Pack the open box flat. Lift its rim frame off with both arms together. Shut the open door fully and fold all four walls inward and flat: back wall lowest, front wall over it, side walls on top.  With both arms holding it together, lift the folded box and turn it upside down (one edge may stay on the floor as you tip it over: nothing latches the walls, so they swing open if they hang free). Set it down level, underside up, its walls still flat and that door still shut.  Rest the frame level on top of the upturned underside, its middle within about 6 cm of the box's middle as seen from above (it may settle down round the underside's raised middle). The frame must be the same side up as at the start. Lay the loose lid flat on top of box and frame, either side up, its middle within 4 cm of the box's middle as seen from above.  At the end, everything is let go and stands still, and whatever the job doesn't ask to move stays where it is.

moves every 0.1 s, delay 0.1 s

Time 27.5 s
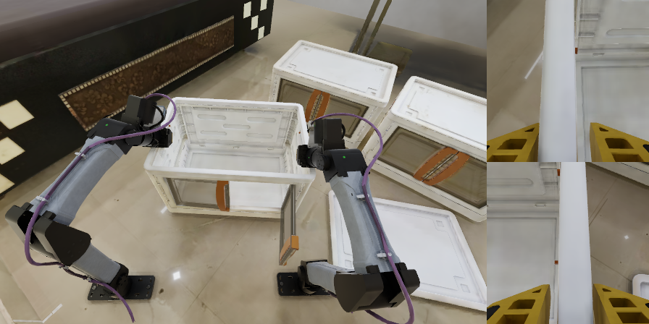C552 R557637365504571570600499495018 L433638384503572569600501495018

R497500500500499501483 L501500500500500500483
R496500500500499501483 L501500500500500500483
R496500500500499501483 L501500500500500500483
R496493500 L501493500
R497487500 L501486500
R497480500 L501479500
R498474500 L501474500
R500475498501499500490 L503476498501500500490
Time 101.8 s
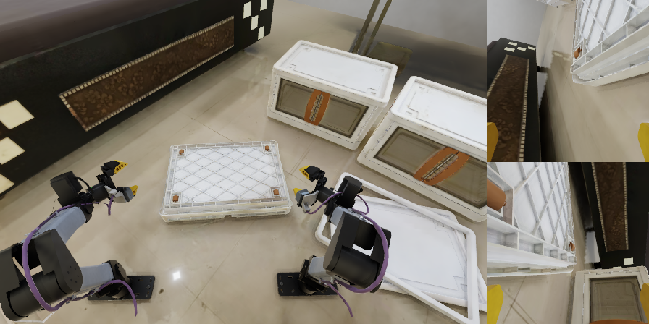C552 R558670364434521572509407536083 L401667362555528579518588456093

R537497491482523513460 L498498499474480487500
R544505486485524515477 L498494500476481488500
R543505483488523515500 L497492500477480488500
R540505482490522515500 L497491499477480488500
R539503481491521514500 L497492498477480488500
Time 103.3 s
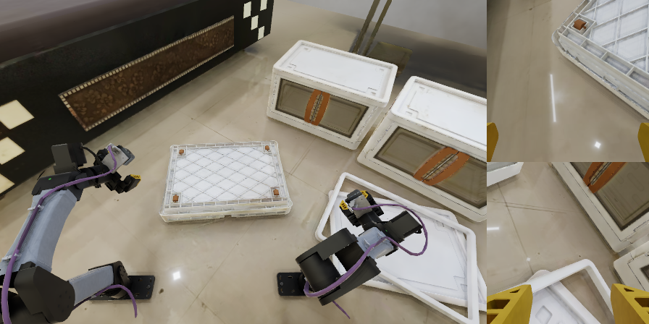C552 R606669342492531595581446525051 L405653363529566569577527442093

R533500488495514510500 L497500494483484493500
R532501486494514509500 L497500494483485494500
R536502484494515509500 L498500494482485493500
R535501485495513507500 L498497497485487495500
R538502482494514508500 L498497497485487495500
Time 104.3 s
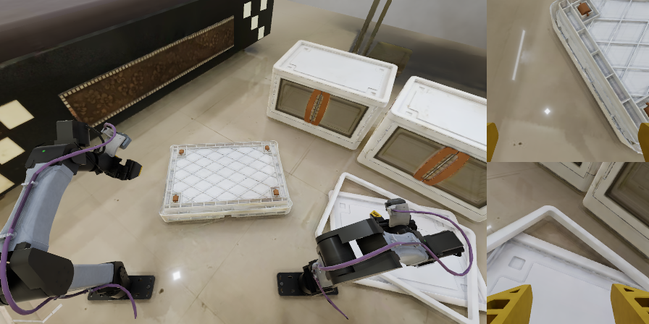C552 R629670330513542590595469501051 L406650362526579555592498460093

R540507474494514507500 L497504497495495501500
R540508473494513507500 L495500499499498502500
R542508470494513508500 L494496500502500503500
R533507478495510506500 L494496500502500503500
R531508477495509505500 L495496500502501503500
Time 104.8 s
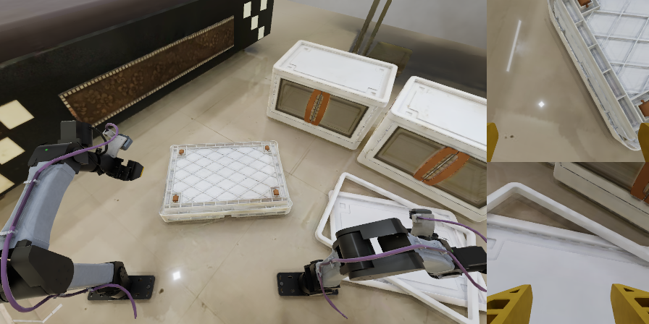C552 R643672319523549584597479486051 L407651361525581553593496462093

R532509475495509505500 L496496500
R539510469495510506500 L496496500
R532509476496508504500 L496496500
R529511476496507504500 L496496500
R530511474495507504500 L496496500
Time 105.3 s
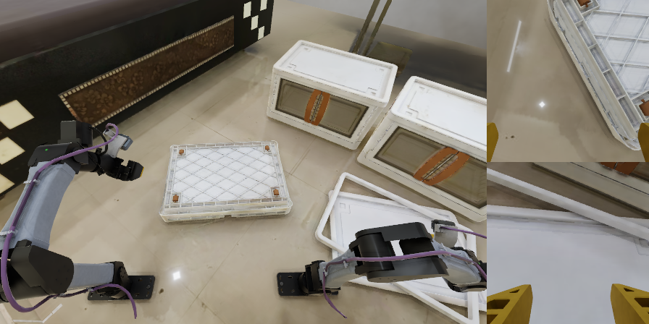C552 R654674311527554580596485477051 L407651361525581553592497461093

R538512468495508505500 L496496500
R530511474495507503500 L496496500
R528513475495506504500 L497496500
R529513474495506504500 L497496500
R537514468495508505500 L497496500
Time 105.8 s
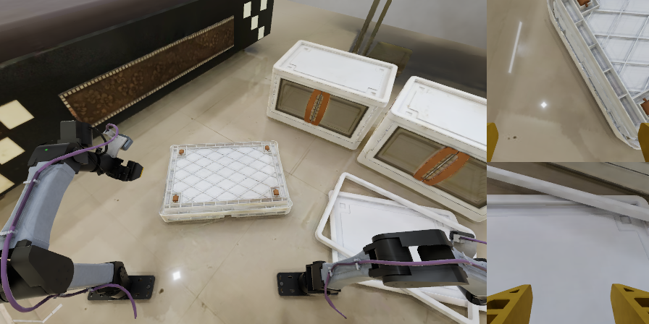C552 R664676303531557576595490470051 L406651361525581553592497460093

R529514473496507504500 L497496500
R527515474496507505500 L498496500
R529515473496507506500 L498497499
R536515467495508506500 L498497499
R527515473496507505500 L498497499
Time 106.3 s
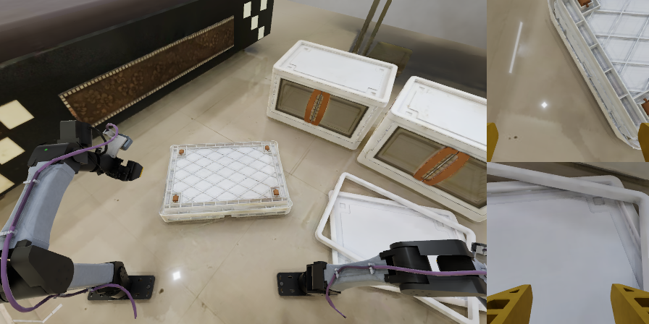C552 R676678293535561571592492462051 L406651361525581553592498461093

R525517473496508506500 L498497499
R527517473496508507500 L498497499
R535517467495509507500 L498497499
R527518473496508506500 L498497499
R524520473496508508500 L499497499
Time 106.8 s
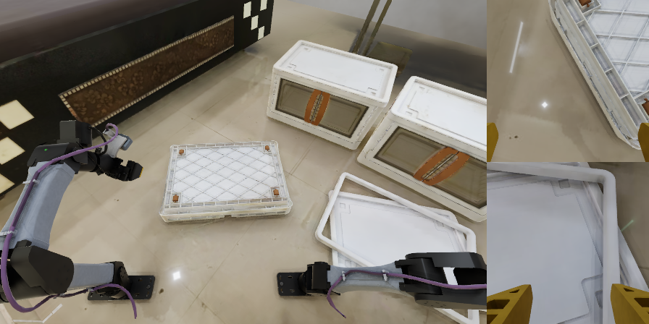C552 R687681283538565566589495454051 L406651361524581553592498461093

R524520473497508508500 L499498499
R529519471496508507500
R523521473497508508500
R511523476498508510500
R503524480499508511500
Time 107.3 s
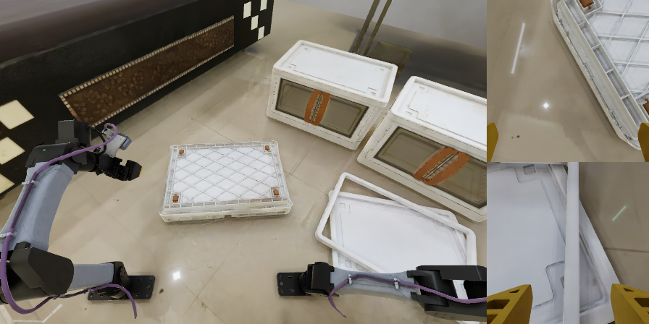C552 R696684274539569561584500446051 L406650361524581554592499461093

R499524483499508511500
R501521487499507508500
R503516493498503504500
R505512498498500500500
R506510501498498499500
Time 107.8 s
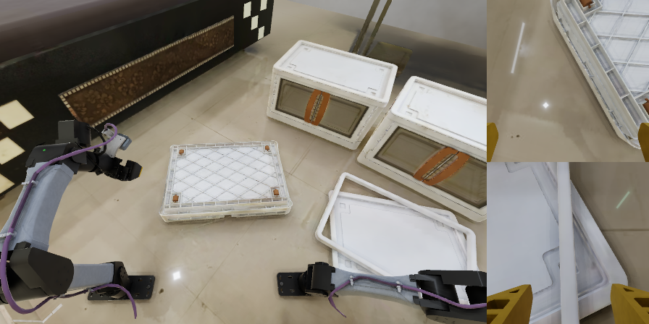C552 R695685271537571559582505443051 L406650361524581554592499461093

R507508503497497497500
R507506505497497496500
R508506504497496496500
R507506503497497496500
R507505503498497496500
R508505503498497496500
R507505503498497496500
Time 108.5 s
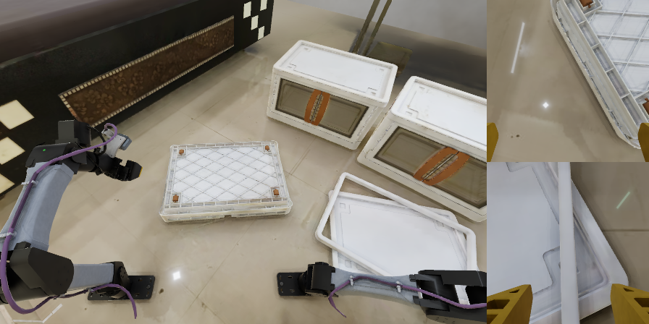C552 R695686272537571559582505443051 L406650361524581554592499461093

R508505503498497496500
R508505503498498497500
R508505503498498497500
R508505503498498497500
R508505503498498497500
R508505503498498497500
R508505503498498497500
R507505502498498497500
R506505500498498497500
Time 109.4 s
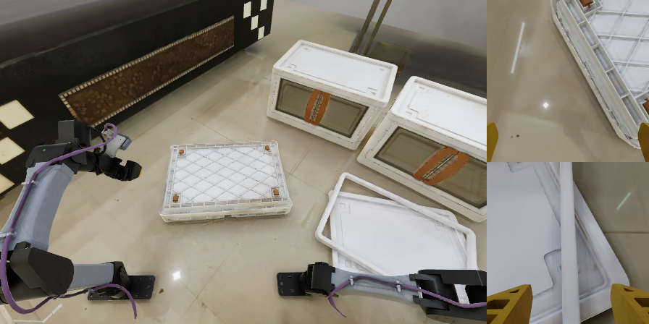C552 R695686273536571560583504445051 L406650361524581554592499461093

R506505498498499497500
R506505497
R506505497
R505505497
R505506497
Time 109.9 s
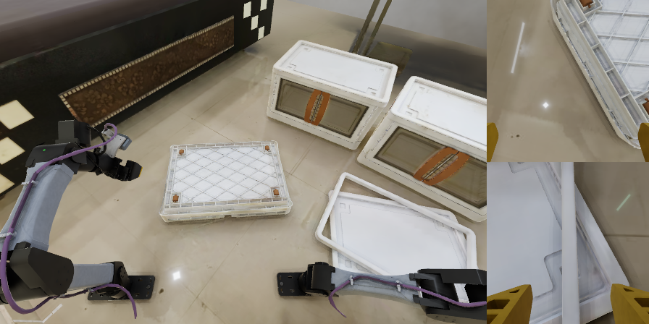C552 R695685273537571560583503445051 L406650361524581554592499461093

R505505497
R505505497
R505505497
R505506497
R502517498
R500528499
R498534499
R500527499
R506517497498500495500
R507515496498500494500
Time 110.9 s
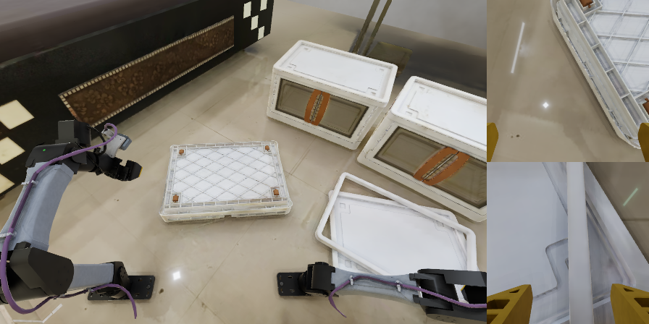C552 R693697274535572560583506445051 L406650361524581554592499461093

R506517497498500495500
R504520498498500497500
R503516498
R503517498
R502519498
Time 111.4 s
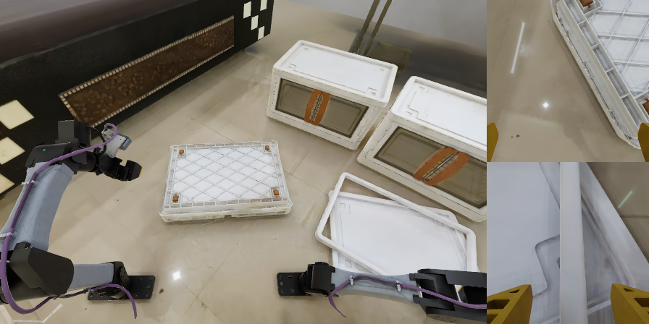C552 R694700273537571560583502445051 L406650361524581554592499461093

R500520498
R500514498
R500507499
R500506499
R500507499
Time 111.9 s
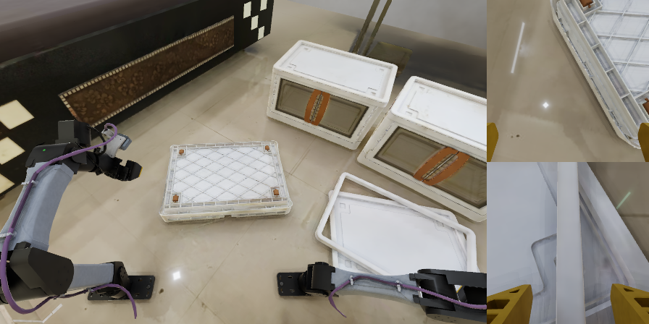C552 R695701273538571559583501445051 L406650361524581554592499461093

R500506499
R500506499
R500507499
R500507499
R500506499
R500506499
R500507499
R500507499
R500507499
R500507499
R500507499
R500507499500500501460
R500506499500500500460
R500505498499500500469
R500504499500500500483
R500504499500501500483
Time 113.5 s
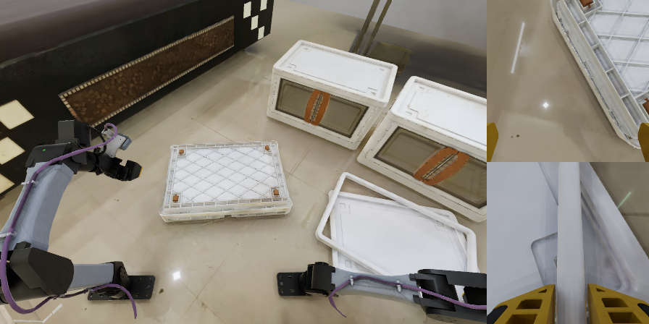C552 R695702273538571560584501445018 L406650361524581554592499461093

R500504499500501500483
R500504499
R500504499
R500504498
R500504499
R500504499
R499504499
R499504499
R499504499
R499504499
R499504499
R499504499
R499504499
R499504499
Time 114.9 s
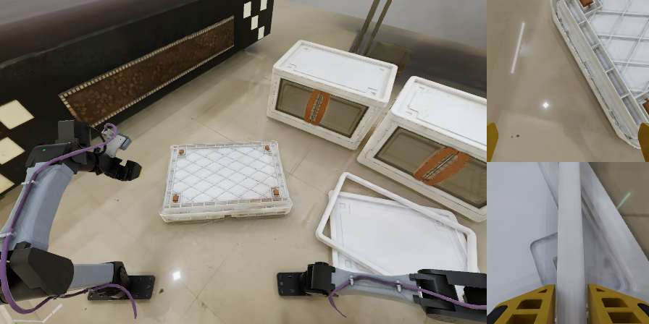C552 R695702273538571560584501445018 L406650361524581554592499461093

R499499499501500502490
R499494499502500504490
R499490499503500505490
R498485499504501507490
R494481501505501508490
R491477503506501509490
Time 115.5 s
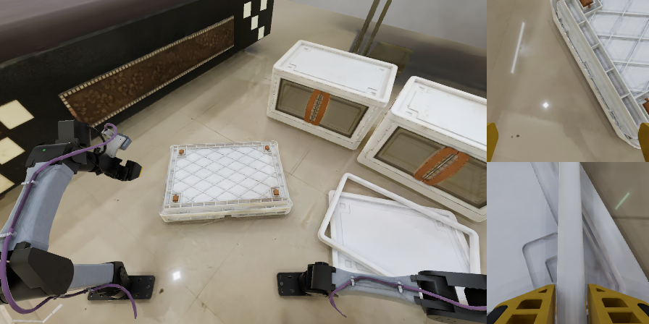C552 R697700272538572559584501446018 L406650361524581554592499461093

R482470508507501509490
R474464511508501510490
R466455516507501509490
R461441519507501507490
R458430524506500504490
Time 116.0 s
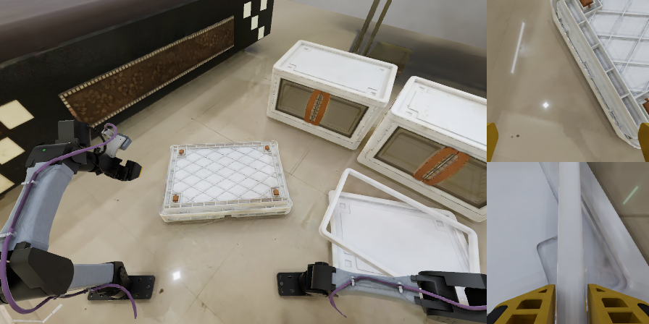C552 R692697274532573560583509446018 L406650361524581554592499461093

R470436520506500502490
R468441524506500502490
R465454530507499503490
R457460537508498505490
R461457539507498503490
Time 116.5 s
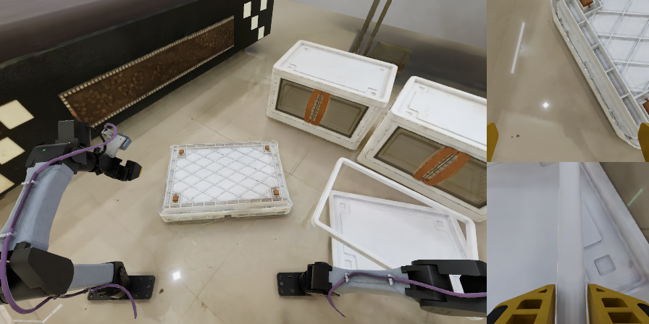C552 R681684280530573561585509448018 L406650361524581554592499461093

R465458540507498500490
R466462541507498499490
R467467542507498499490
R478470531507499498490
R479470531507499497490
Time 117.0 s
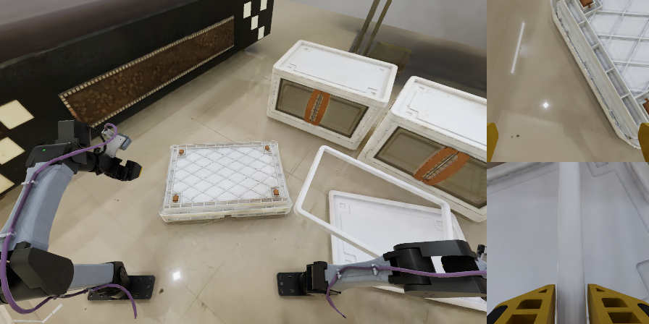C552 R668680294524573564588511454018 L406650361524581554592499461093

R477472532507499497490
R471472539507498498490
R478470533507498497490
R479470533507498497490
R477472532507499497490
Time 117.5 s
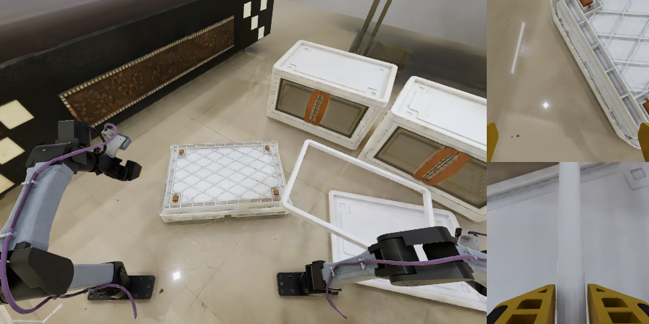C552 R660678304522572566590510458018 L406650361524581554592499461093

R471474538508498498490
R477473532507498498490
R478473531507499498490
R478475531507499498490
R471476537507498499490
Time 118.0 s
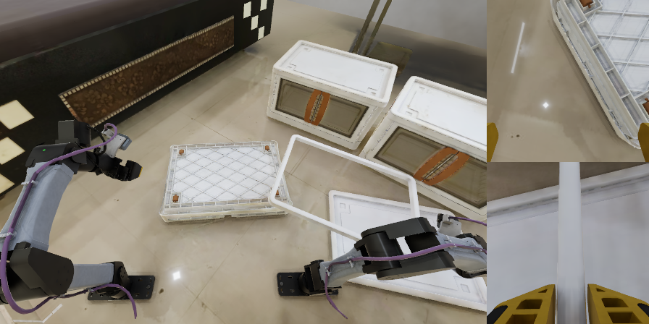C552 R651678316519571568592510463018 L406650361524581554592499461093

R478476530507499499490
R479475529507499498490
R478477529506500498490
R473478534506499498490
R478477528506499498490
